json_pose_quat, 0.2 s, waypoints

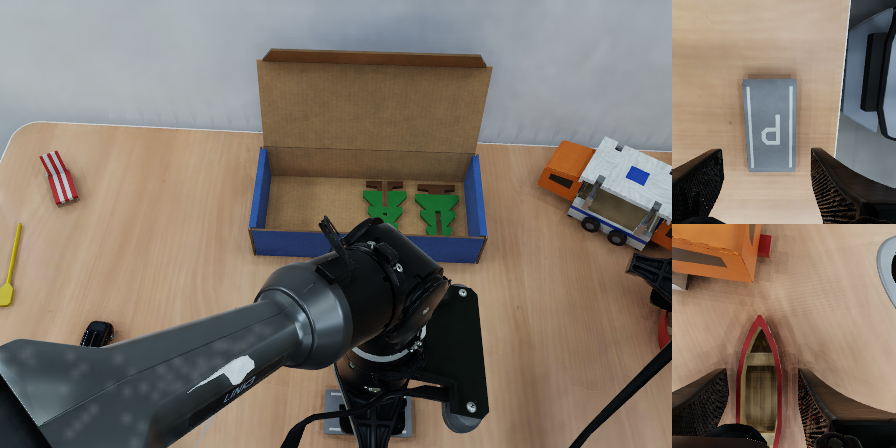R 312 -345 23, 31 -13 -94, -40 -91 -1, 47. L 170 5 74, -1 1 -100, -100 -4 1, 57. Camera -30 23 655, 56 4 -83, 7 -100 0
{"right": {"position": [0.312, -0.345, 0.023], "rotation": [0.033, 0.964, -0.204, 0.169], "gripper": 0.047}, "left": {"position": [0.170, 0.005, 0.074], "rotation": [0.003, -0.720, 0.694, 0.007], "gripper": 0.057}}

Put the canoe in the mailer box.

{"right": {"position": [0.313, -0.343, 0.021], "rotation": [0.037, 0.964, -0.198, 0.172], "gripper": 0.002}, "left": {"position": [0.170, 0.004, 0.077], "rotation": [0.001, -0.716, 0.698, 0.002], "gripper": 0.058}}
